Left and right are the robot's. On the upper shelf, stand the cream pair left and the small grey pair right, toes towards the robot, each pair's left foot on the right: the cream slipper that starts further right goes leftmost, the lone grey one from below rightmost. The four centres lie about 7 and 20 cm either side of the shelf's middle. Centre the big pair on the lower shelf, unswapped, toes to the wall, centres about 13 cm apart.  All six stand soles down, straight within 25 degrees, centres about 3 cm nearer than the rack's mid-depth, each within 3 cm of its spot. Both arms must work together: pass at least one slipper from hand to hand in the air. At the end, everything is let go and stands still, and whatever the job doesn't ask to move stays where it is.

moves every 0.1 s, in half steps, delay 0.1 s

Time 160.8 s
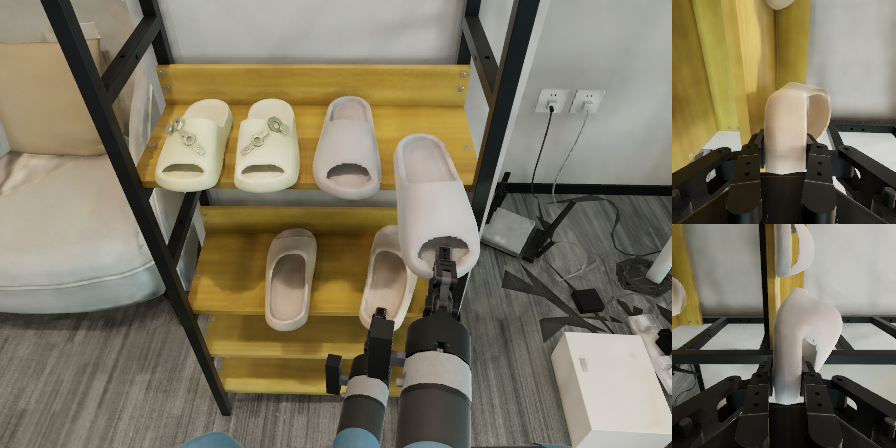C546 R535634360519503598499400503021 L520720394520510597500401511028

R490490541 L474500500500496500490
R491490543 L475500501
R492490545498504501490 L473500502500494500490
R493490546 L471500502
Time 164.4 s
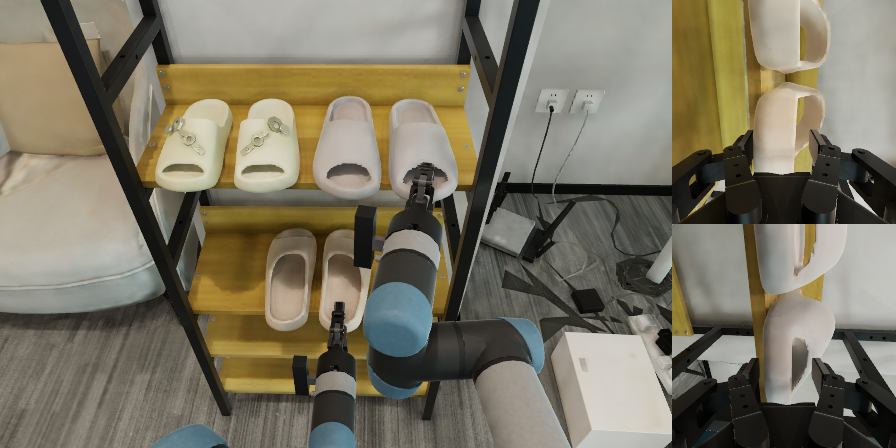C546 R534634399524513596501401513051 L500725399505513599499401513051

R501504502 L501506502
hold
hold
hold
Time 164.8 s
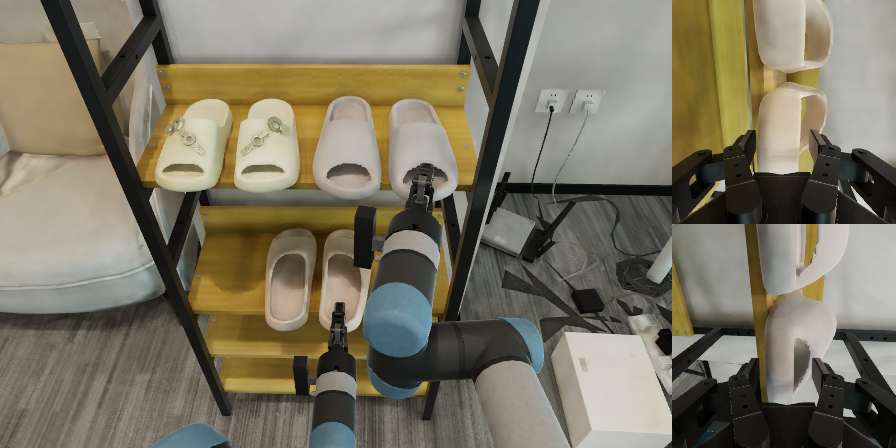C546 R534635399524513596501401513051 L500726399505513599499401513051

hold
hold
R498498489500500500511 L499496487500500500511
R495496477500500500511 L499494475500500500511
R492494468500500500511 L498492463500500500511
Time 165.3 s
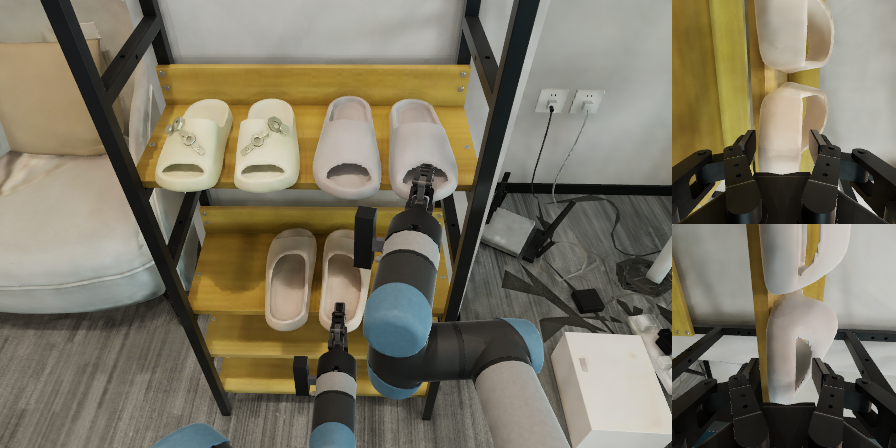C546 R534635399524513596501401514051 L500726399505513599499401513051

R488490458500500500511 L499490456500500500511
R486488455500500500506 L498490452
R488488458 L497490457
R487486456500500500512 L497490457500500500512
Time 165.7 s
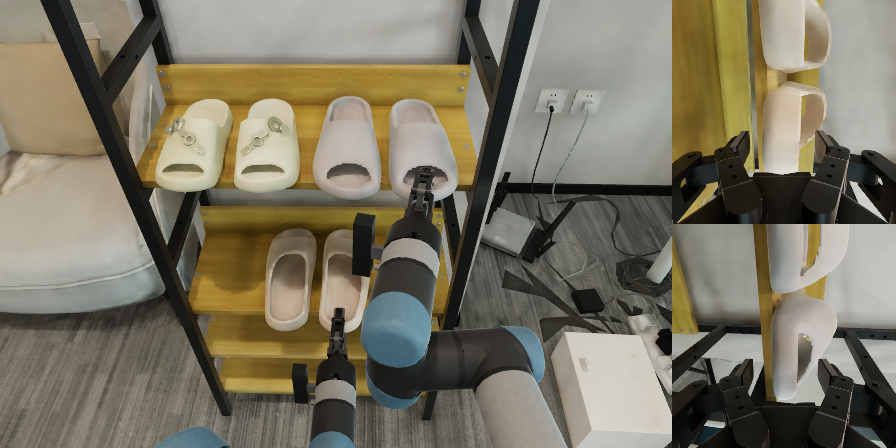C546 R534635395524514596500401514062 L500726394505513599499401513062

R487486456500498500512 L499488456500500500512
R486486455502498499512 L498488454499500498512
R486488455502498499512 L498488454499500498512
R485488457503500501506 L499488456
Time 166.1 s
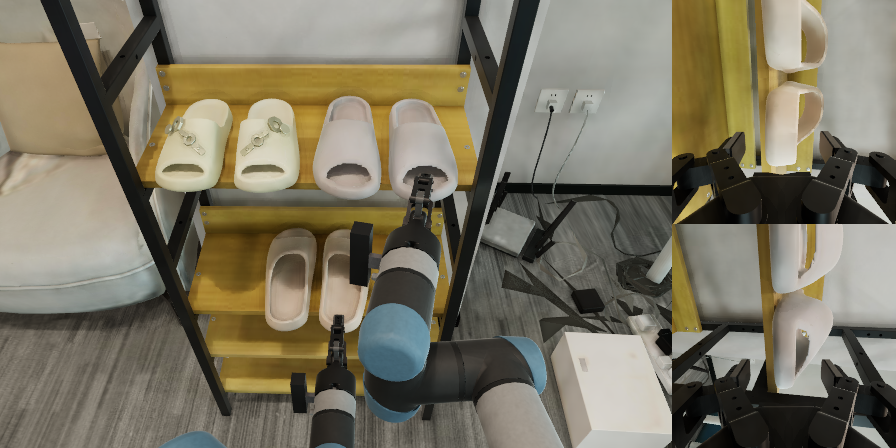C546 R533634390524514596500401515070 L499725389505513599500401513072

R487488461 L498490459
R488488465 L500490465
R490488469500500500511 L499492468502498499511
R489488471500500500511 L498492471502498499511
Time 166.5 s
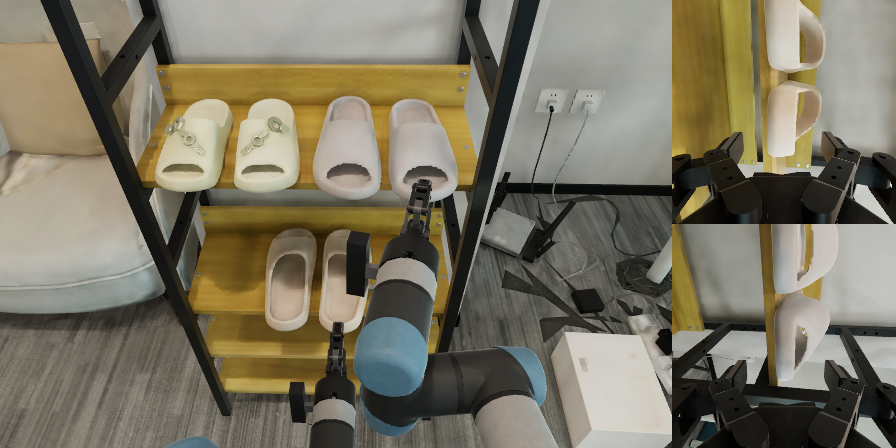C546 R532634386524514596500401514073 L499724385505514599499401514074

R489488471500498500511 L498492473502498499511
R490490473500498500511 L499492475500500500511
R491490475500498500506 L499492475
R491490477 L498492478
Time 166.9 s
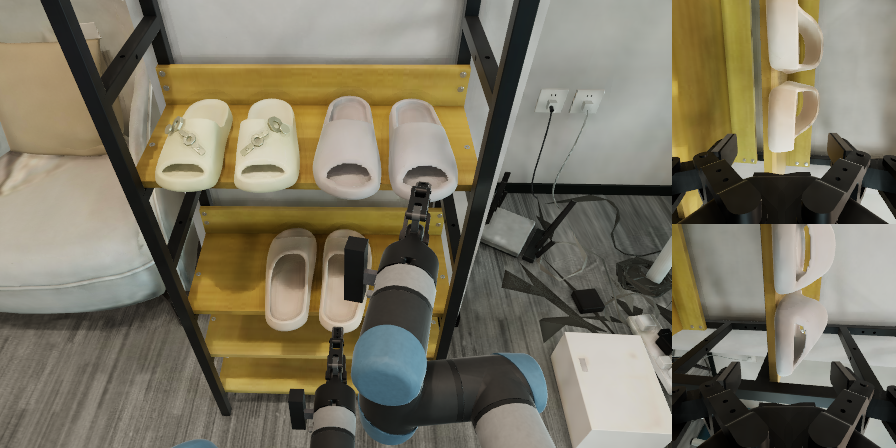C546 R531633383524514596500401515084 L499724382504513599499401514085

R492490479 L499492479
R491490482 L498492482
R491492482 L499492484
R492492484 L499494484
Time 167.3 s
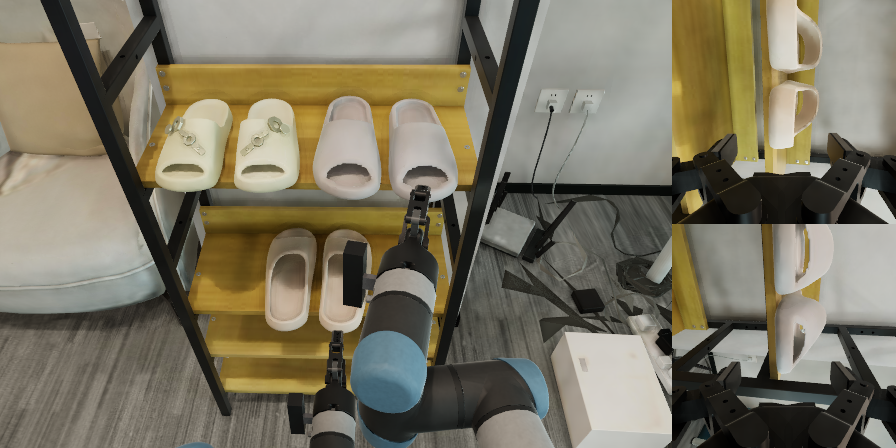C546 R530633381524514596500401515084 L499724380505514599499401514085

R493492485 L499494487
R493492485 L499494487
R494492487 L500494488
R494492487 L500494488
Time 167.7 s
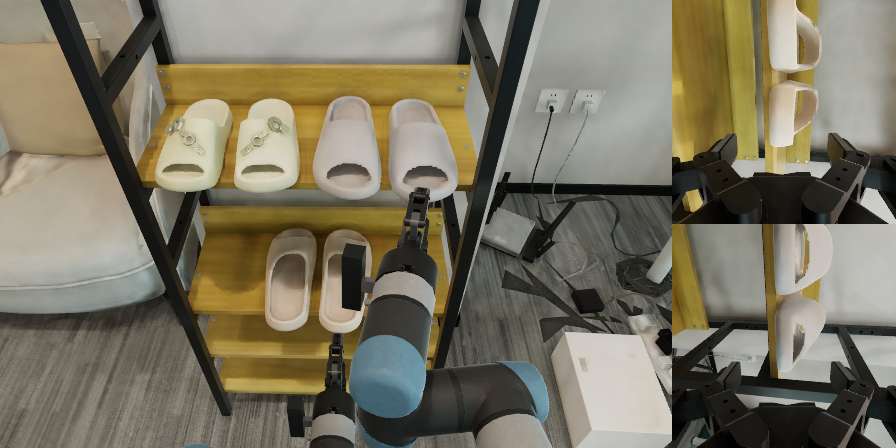C546 R530633380524514596500401515084 L499724378505514599499401514085

R494492487 L500494488
R494492487 L500494488
R494492487 L498494489
R494492487 L498494489
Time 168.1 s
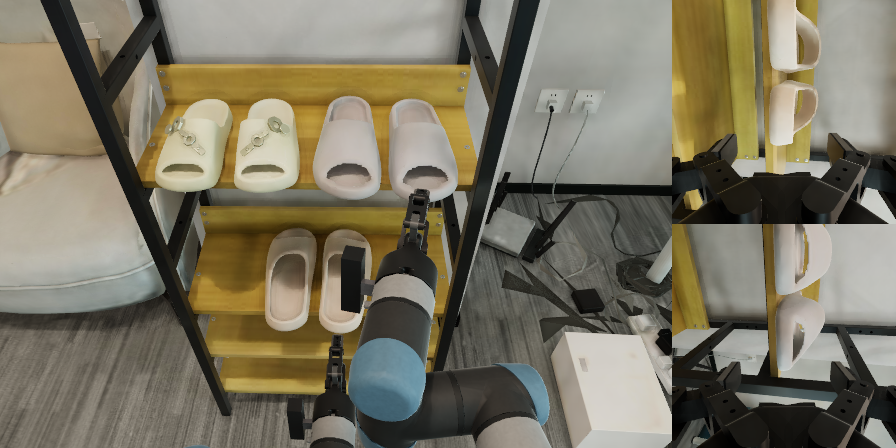C546 R530633379524514596500401515084 L499723377505514599499401514085

R494492487 L498494489
R494492487 L500494488
R494492487 L500494488
R494492490 L499494491
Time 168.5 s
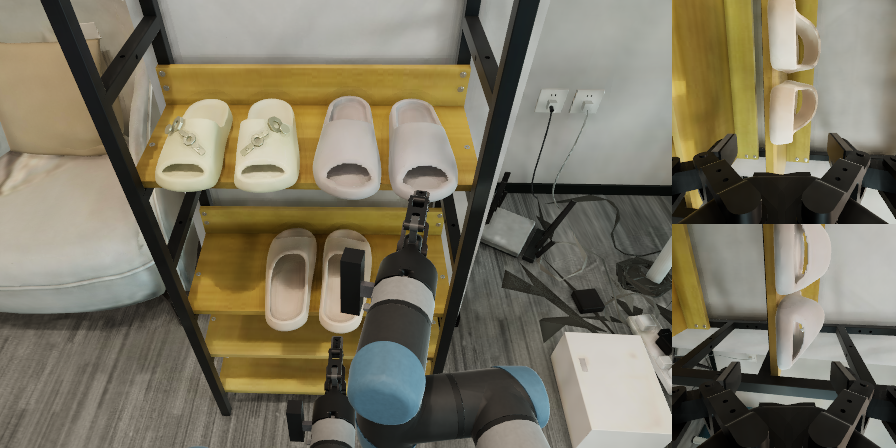C546 R530632378524514596500401515084 L499723376505514599499401514085

R495492491 L500494493
R496494493 L499494494
R496494493 L500494496
R496494493 L500496496
R497494495 L499496498
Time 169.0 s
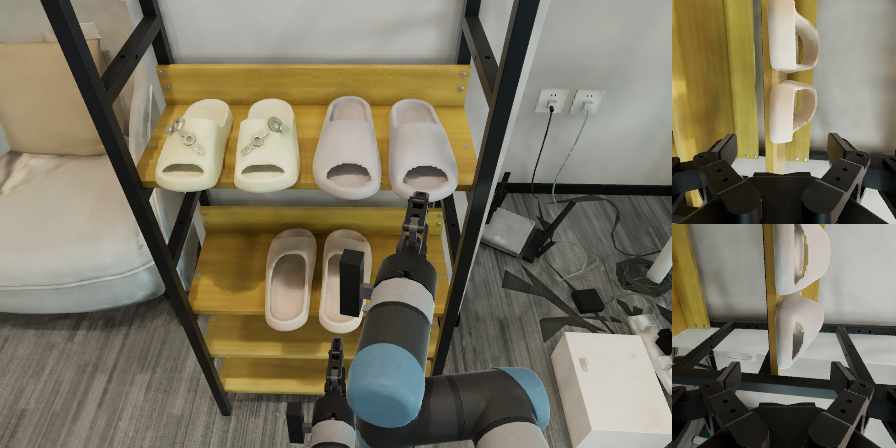C546 R529632377524514596500401515084 L499723375505514599499401514085

R498494497
R499496498
hold
hold
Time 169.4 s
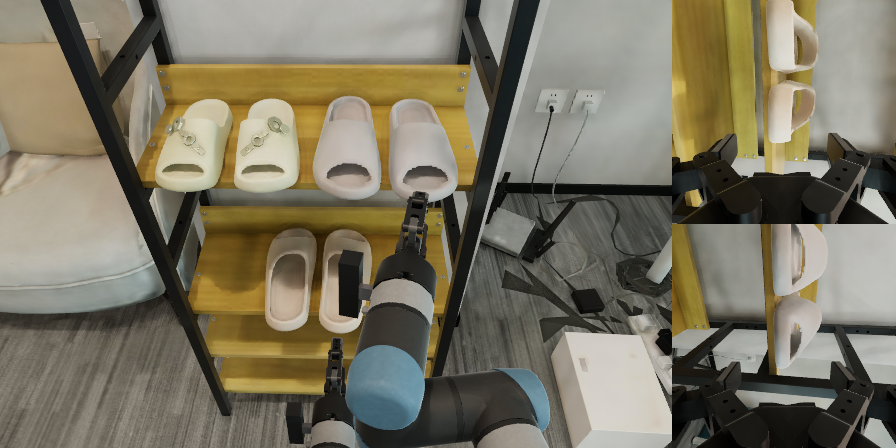C546 R529632377524514596500401514084 L499722375505514599499401514085

hold
hold
hold
hold
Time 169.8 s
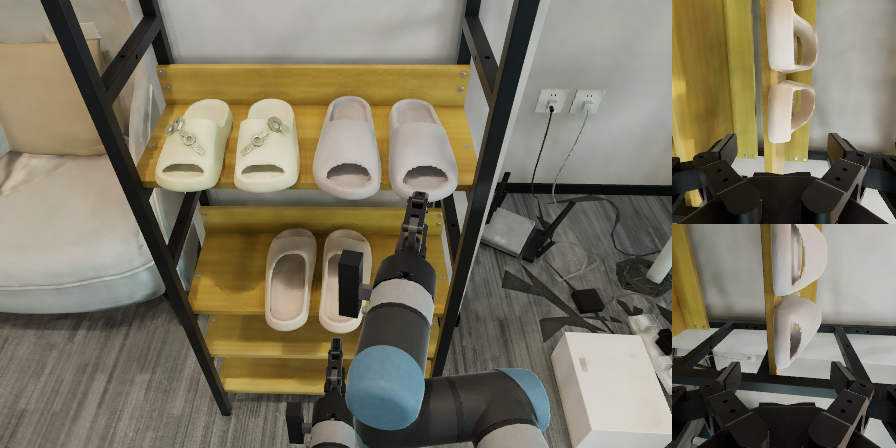C546 R529631377524514596500401514084 L499722375505514599499401514085

hold
hold
hold
hold
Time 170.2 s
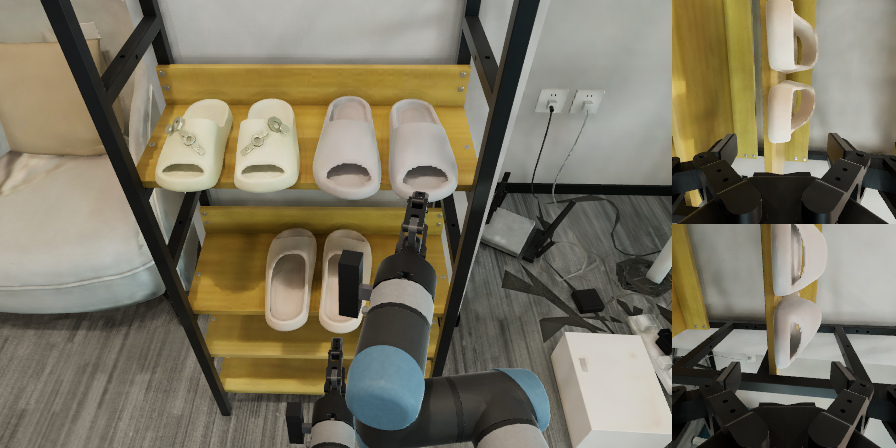C546 R529631377524514596500401514084 L499722375505514599499401514085

hold
hold
hold
hold
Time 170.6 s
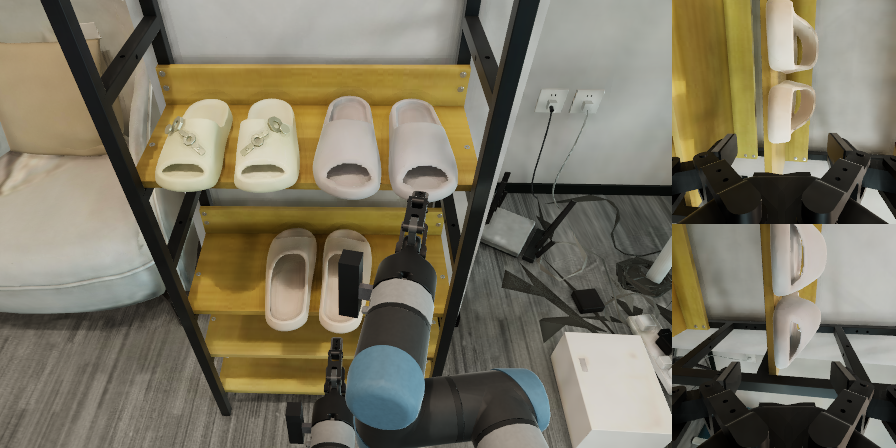C546 R529631377524514596500401514084 L499722375505514599499401514085

done
